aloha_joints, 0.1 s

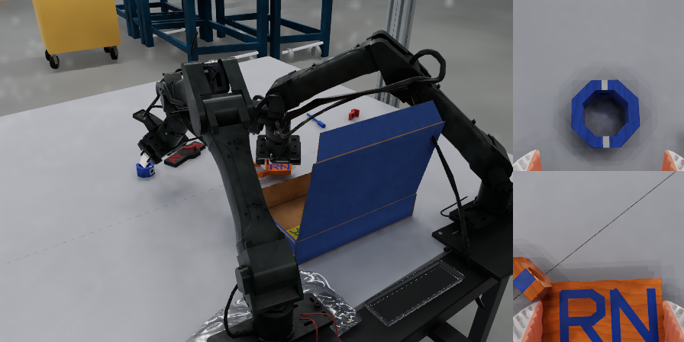R joints 42 139 111 -56 28 77, 418 -31 30, 36 -30 -88, -61 -79 2, 62. L joints -8 139 111 -30 -21 -31, 588 234 58, 56 27 -79, 43 -90 0, 63. Camera -404 589 625, 71 -48 -51, -56 -83 0
[-0.138, 2.430, 1.945, -0.526, -0.363, -0.540, 0.70, 0.733, 2.431, 1.940, -0.983, 0.486, 1.345, 0.68]

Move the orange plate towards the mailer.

[-0.138, 2.430, 1.945, -0.526, -0.363, -0.540, 0.71, 0.747, 2.405, 1.925, -0.979, 0.517, 1.370, 0.56]
